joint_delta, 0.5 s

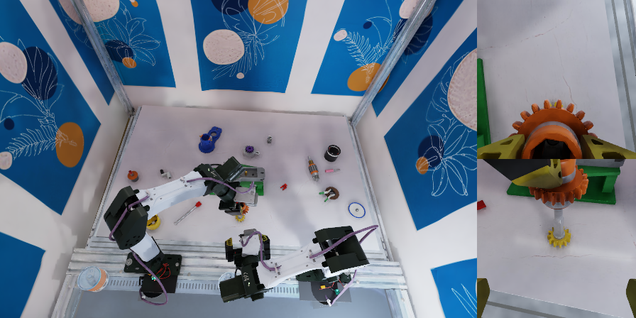R joints 105 98 58 -58 61 101, 72 -19 113, 86 17 -48, 18 -98 -2, 93. L joints -49 90 69 -47 21 44, 191 2 132, -5 -48 -88, -99 12 0, 35. Camera -165 18 991, 55 0 -84, 4 -100 3

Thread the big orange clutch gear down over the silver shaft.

L501520430591499496486
